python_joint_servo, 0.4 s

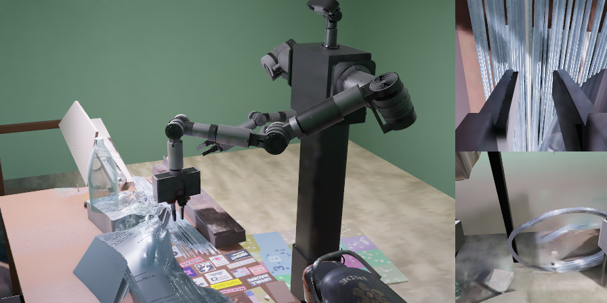R joints 60 -74 -77 -119 27 24 -6, 366 -415 41, 93 0 -37, -1 -100 -3, 80. L joints -147 -114 109 -36 -4 96 -129, 634 168 39, -1 -1 -100, 99 14 -1, 19. Camera 1031 1739 857, -32 -88 -34, -94 34 0
right.servo_j([1.053, -1.290, -1.347, -2.080, 0.476, 0.416, -0.101])
right.gripper.move(0.080)
left.servo_j([-2.563, -1.982, 1.902, -0.633, -0.078, 1.681, -2.244])
left.gripper.move(0.019)

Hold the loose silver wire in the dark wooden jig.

right.gripper.move(0.079)
left.servo_j([-2.564, -1.964, 1.948, -0.613, -0.114, 1.660, -2.257])
